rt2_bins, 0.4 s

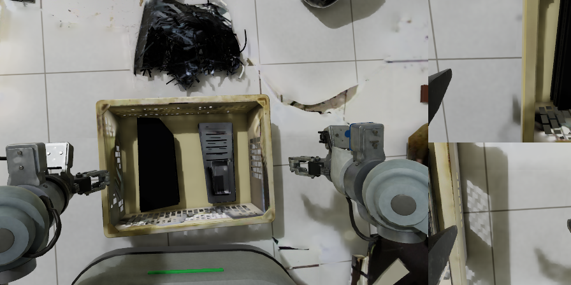R 279 -279 210, 14 1 -99, 6 -100 0, 91. L 251 217 207, 14 0 -99, 5 -100 1, 96. Camera 293 14 886, 3 -11 -99, -1 -99 11

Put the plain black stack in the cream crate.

0 128 128 128 128 128 128 23 127 156 130 128 128 128 11
